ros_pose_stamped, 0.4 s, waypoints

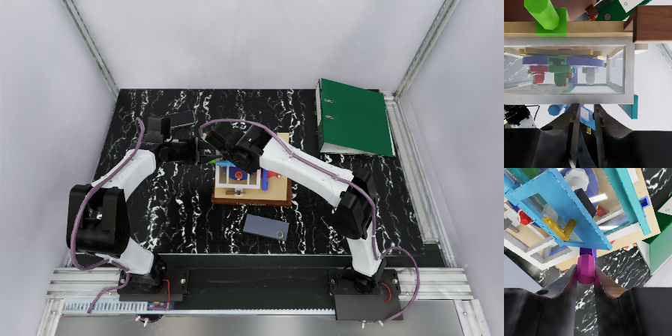R 303 6 203, 58 0 -82, 68 -55 48, 17. L 345 125 181, 37 -73 -58, 82 -3 57, 16. Camera -178 10 968, 51 1 -86, 0 -100 -1
right_pose: {position: {x: 0.3034, y: 0.0064, z: 0.2029}, orientation: {x: 0.839, y: 0.451, z: 0.267, w: 0.145}}
right_gripper: {position: 0.0168}
left_pose: {position: {x: 0.3448, y: 0.1249, z: 0.1813}, orientation: {x: 0.714, y: 0.527, z: -0.075, w: 0.454}}
left_gripper: {position: 0.0157}

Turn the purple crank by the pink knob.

right_pose: {position: {x: 0.3147, y: -0.0032, z: 0.2016}, orientation: {x: 0.918, y: 0.261, z: 0.282, w: 0.094}}
right_gripper: {position: 0.0091}
left_pose: {position: {x: 0.3453, y: 0.1258, z: 0.1812}, orientation: {x: 0.718, y: 0.525, z: -0.074, w: 0.450}}
left_gripper: {position: 0.0158}
